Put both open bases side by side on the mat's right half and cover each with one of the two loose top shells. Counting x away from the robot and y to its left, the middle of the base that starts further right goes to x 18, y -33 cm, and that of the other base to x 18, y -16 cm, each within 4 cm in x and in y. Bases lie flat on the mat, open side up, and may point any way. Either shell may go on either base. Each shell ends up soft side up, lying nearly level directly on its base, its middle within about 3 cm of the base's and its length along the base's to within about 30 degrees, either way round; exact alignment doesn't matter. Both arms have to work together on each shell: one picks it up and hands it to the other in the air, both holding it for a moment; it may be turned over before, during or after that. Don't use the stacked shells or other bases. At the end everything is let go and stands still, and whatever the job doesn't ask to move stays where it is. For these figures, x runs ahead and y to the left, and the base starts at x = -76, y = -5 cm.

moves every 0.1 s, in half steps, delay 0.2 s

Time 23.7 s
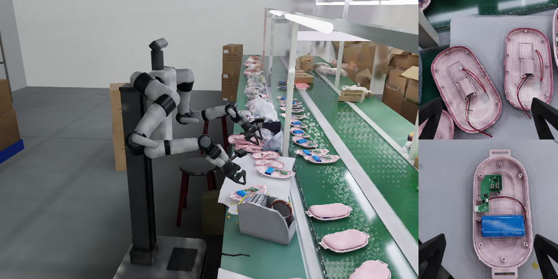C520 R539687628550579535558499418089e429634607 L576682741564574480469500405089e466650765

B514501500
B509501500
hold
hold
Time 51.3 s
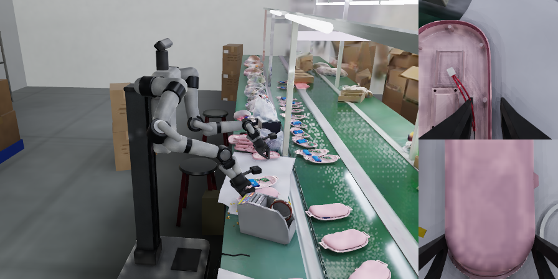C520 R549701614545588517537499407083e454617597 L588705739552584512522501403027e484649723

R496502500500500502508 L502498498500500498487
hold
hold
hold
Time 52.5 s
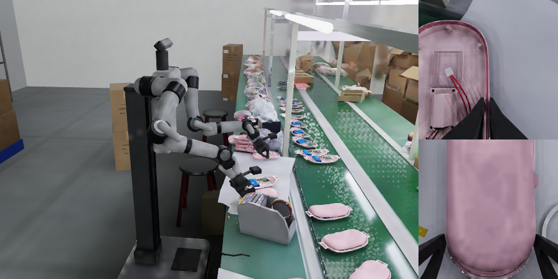C520 R548701615544588517538500407089e454616597 L588705739553584512523500403005e484648721

R486422516518506502500 L495426440459508494496
R503442546535510506500 L492440430447508496496e500492478
R518468568547514509500 L490456429443508498497e504490477
R526476590557516508500 L490460431443506498497
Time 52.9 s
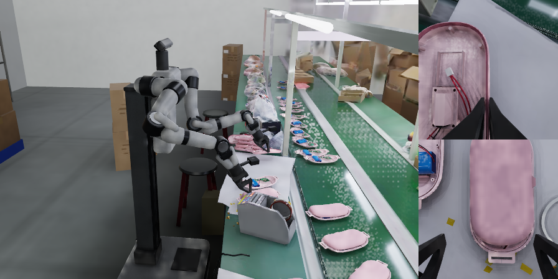C520 R545689618543587525535510407089e452608593 L587692730555583493519479404005e483648719

R530472591559516506500 L488458431443508496497
R534466587557514506500 L490456427441508496497
R533468585557514506500 L490456429441508496497
R534466589557516506500 L490454427443508496497
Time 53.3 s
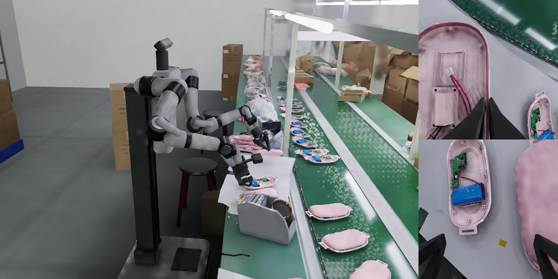C520 R549685634541575552523547415089e454615596 L585684715555571456512441420004e484647716

R532468587557516508500 L490454427443510496497
R532468587557514508500 L490456427441510496497
R531470585557516508500 L488460427441510496497
R530468589559516508500 L488456425441510496497
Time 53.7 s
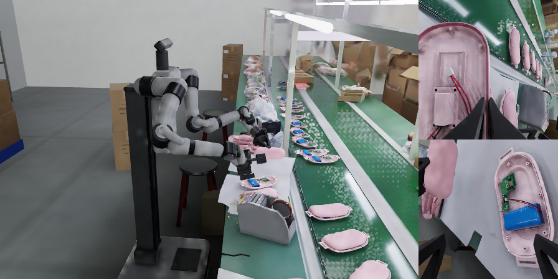C520 R555679653545549575510581442089e457626603 L583675698554540426505410456004e485645712

R530468587559516508500 L488454425441510496497
R522480574549512507500 L489464439452508499497e497504506
R521480560541512504500 L491470451460508498497e495506513
R515484530522508502500 L494494481484504500497
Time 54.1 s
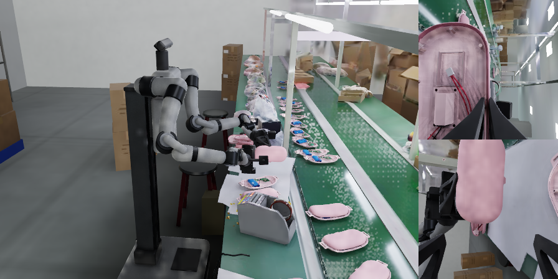C520 R560674668549524584502596472089e460634611 L581666685550507414501400492004e485644711

R507492509508504501500 L498500496
R504494498
R504494498
R504496498 L502496502
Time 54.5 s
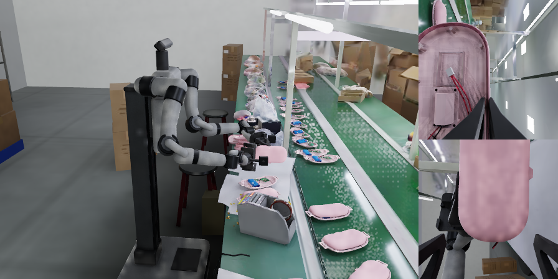C520 R562673674552513584500599485089e460639615 L580665680548495413501400506004e484645711

R504496498
R504498498
hold
hold
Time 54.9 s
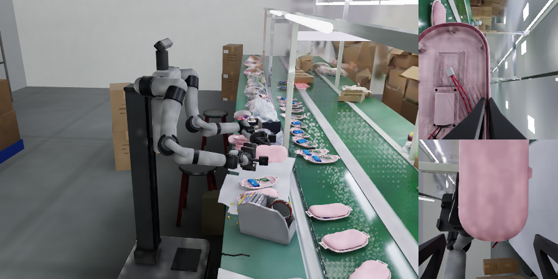C520 R562672674552513584499599486089e460639615 L580664680548495413500400506004e484645712

hold
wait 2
R509504513
R517508528500500504500
R518506536
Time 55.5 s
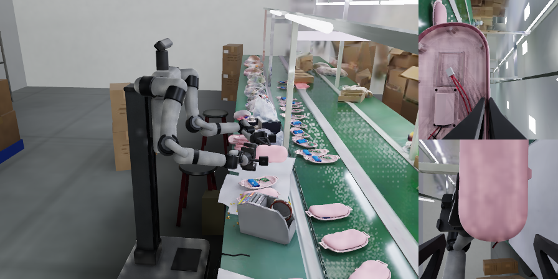C520 R562673674553513584499599486089e461639616 L580664680548496413501400505004e484645712

R520498532
R519500522
R516502520
R510500515
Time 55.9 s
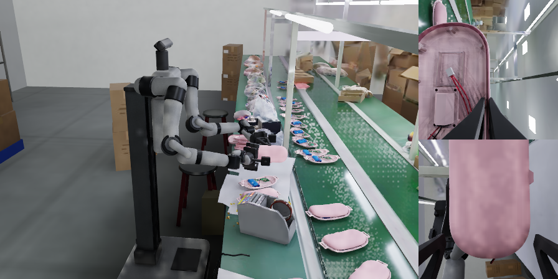C520 R566674679553513584497599487089e464640620 L580664680548496413501400505004e484645712

R505498508
R500498504498498498460
R500500504498498498460
R500500504498498498460
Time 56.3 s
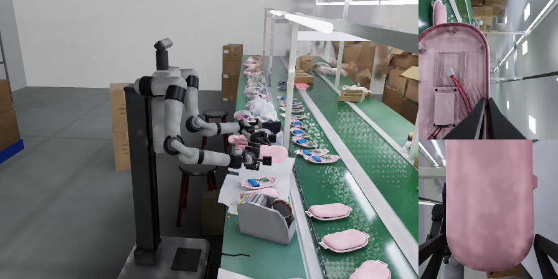C520 R567674681553513584497599487086e466641621 L580664680548496413501400505004e484645712

R500498504498498500460
R498498502500500500460
hold
hold
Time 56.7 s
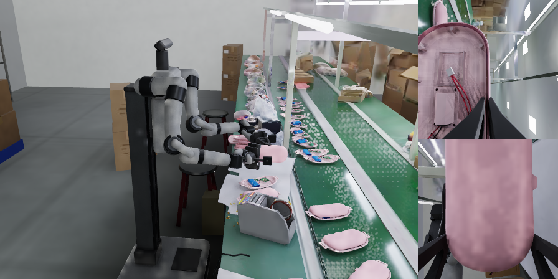C520 R567675681553513584497599486082e466640621 L580664681548496413501400505004e484645712

hold
hold
L498500498500500500525
L498500498500500500525
L500498500500500500518
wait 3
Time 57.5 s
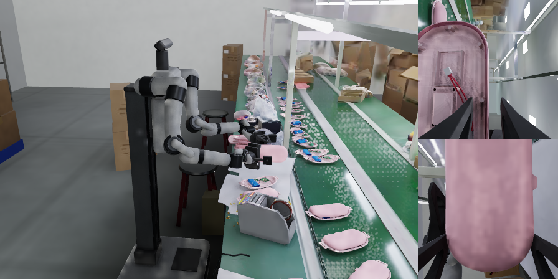C520 R567674681553514584497599486082e466640621 L580664680548496412500400505027e484645712

hold
R495500474490496499490 L502502514
R490502447480494498490 L501504528
R484514443459488494490 L503506548506500497500
R483520454445486490490 L502504554510500495500
R478520466440482488490 L500502556519500492500
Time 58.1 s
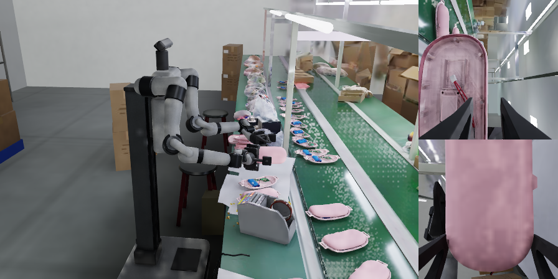C520 R565677674550525583499596472082e465638617 L580665685548498412500400502027e484646715

R476524468441482490490 L498502555529498489500
R478526462439484491490 L498500553535498486500e479522549
R480524462439484491490 L495506545535500486500e475522551
R480522464441484490490 L493514549535498488500
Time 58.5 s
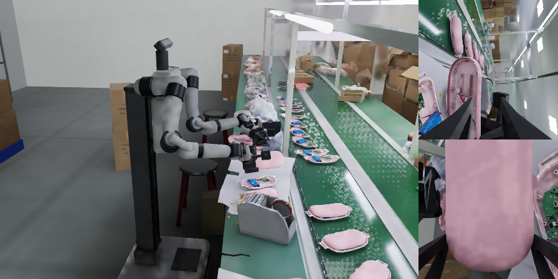C520 R561682668544554571512575435082e464632611 L580665696549510413493401485027e483649722

R478524462441484490490 L496512551537498486500
R480522462441484490490 L497504545535498486500
R480522462441482490490 L495508549537498486500
R481522460441482490490 L495510547535498488500e476510553
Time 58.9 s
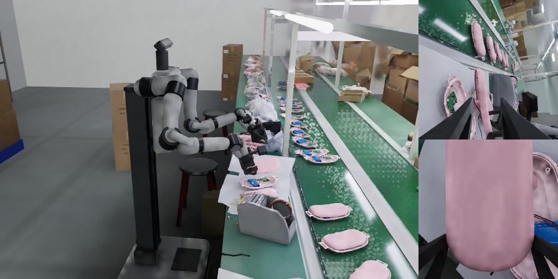C520 R557687662542575552523546414082e464628608 L579666704551523417485407465027e479652730

R481520460439484491490 L497510545535498488500
R489528471457490493490 L498506536527498491500
R496534484477494496490e492526517 L499504526519498492500
R501522488492498499490e492524515 L500504514511498495500
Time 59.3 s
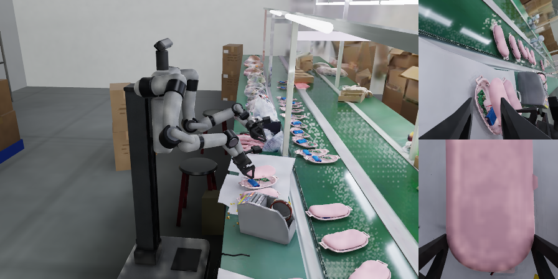C520 R552693656543587523536507407082e465627607 L578668713554537424478420445027e476654738

R496510498 L499504506
R496504500
L502500504
L504500504
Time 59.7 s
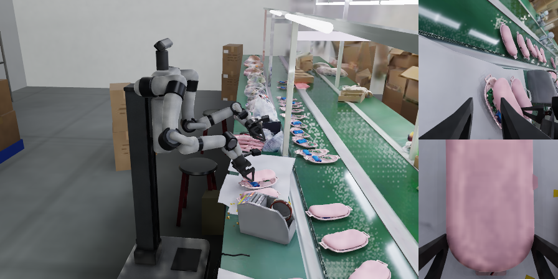C520 R552696654544588518537500407082e464629609 L578668715555540427477424440027e474655741

hold
hold
hold
hold
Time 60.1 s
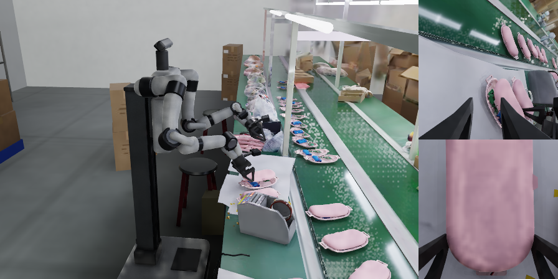C520 R552696654544588518537500407082e464630609 L578668715556541428476424439027e474655741

R500510498
R500522498
R500524498e488526517
R500518502500502498490e484530520
R497512506
R497508506
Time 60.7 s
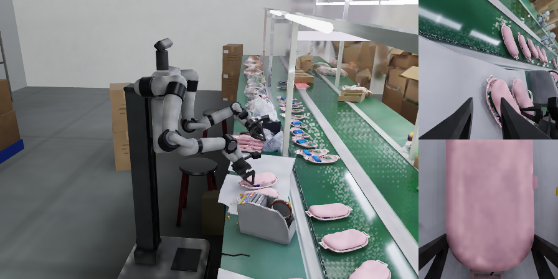C520 R552700653544588517537499407082e463632611 L578668715556541428476424439027e474655741

R502506500
R502506500e488524517
Re486522518
R496502504
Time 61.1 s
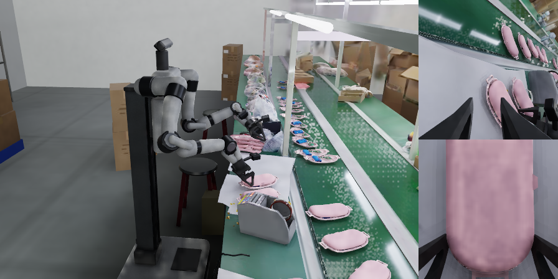C520 R552702653544588517537499407082e462634612 L578668715556541428476424439027e474655741

R496500502500500500514
R498498502500500500509
R498500500500500500508
hold
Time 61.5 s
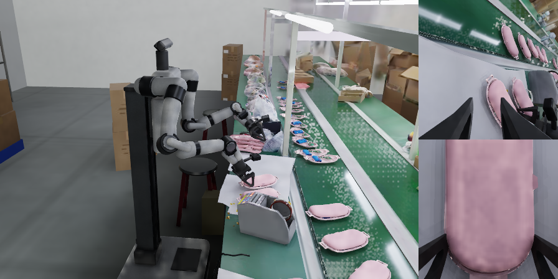C520 R552702653544588517537500407085e460637614 L578668715556541428476424439027e474655741

hold
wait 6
R492478497
R481458496502500496500
R470432499504500483500
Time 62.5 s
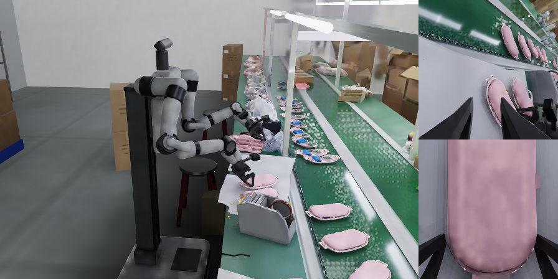C520 R552701654544588518537500407089e459637614 L578668715556541428476424439027e474655741

R456424503507500475500e408512488
R456440507510500479500e412520502
R459466511509500487500
R474490505
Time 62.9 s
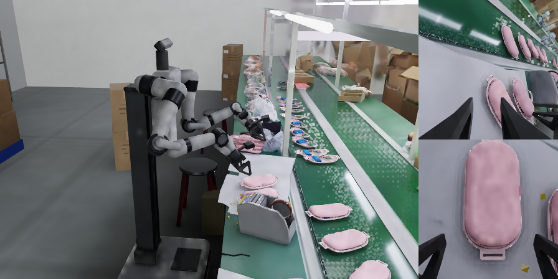C520 R548685654557579521536498407089e449637611 L578668715556541428476424439027e474655741

R492496501
hold
hold
hold
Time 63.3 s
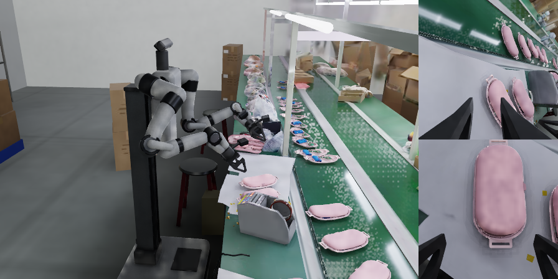C520 R543683655560577523536499407089e441638611 L578668715556541428476424439027e474655741

hold
hold
hold
hold
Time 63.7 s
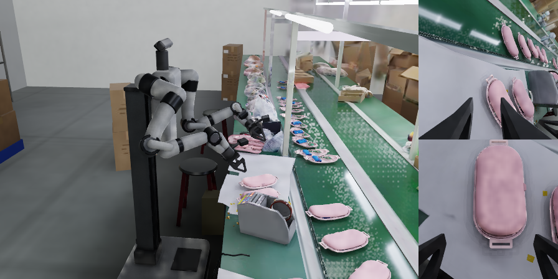C520 R543683655560577523536499407089e441638611 L578668715556541428476424439027e474655741

hold
hold
hold
hold
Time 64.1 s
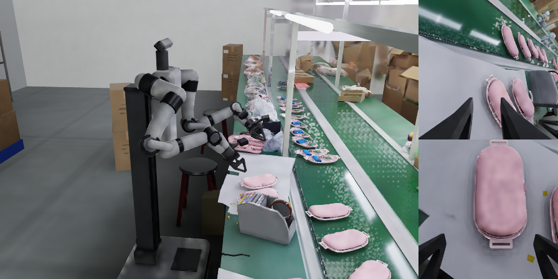C520 R543683655560577523536500407089e441638611 L578668715556541428476424439027e474655741

hold
hold
hold
hold
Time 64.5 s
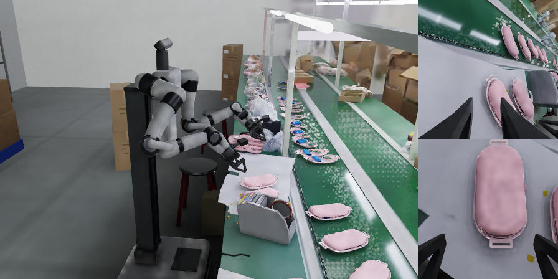C520 R543683655560577523536500407089e441638611 L578668715556541428476424439027e474655741

done
